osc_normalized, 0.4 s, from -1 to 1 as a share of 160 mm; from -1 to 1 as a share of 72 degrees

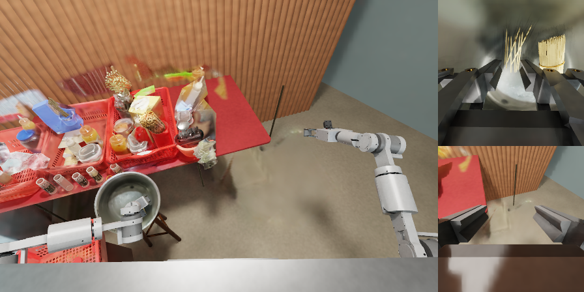R 750 -437 218, 74 2 -67, 2 -100 0, 74. L 493 389 8, 40 29 -87, -61 79 -2, 32. Base. Camera 105 -3 946, 61 1 -79, -1 -100 -2

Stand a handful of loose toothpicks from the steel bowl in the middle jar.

[0.000, 0.000, 0.000, 0.000, 0.000, 0.000, -1.00, -0.005, -0.002, 0.008, 0.000, 0.000, -0.002, 0.29, 0.000, 0.000, 0.000]
